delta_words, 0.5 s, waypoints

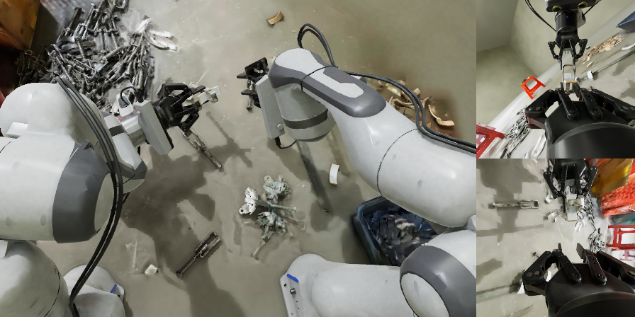R 186 873 404, -53 77 36, -37 -59 71, 42. L 80 890 374, 85 0 53, 41 64 -65, 31. Camera 1047, 19 96 22, 98 -19 0

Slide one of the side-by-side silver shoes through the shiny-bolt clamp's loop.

R right 82 down 27 away 3 tipnear 15 cw 5 tipleft 3 L right 1 away 3 tipaway 2 cw 3 tipleft 1 close 31
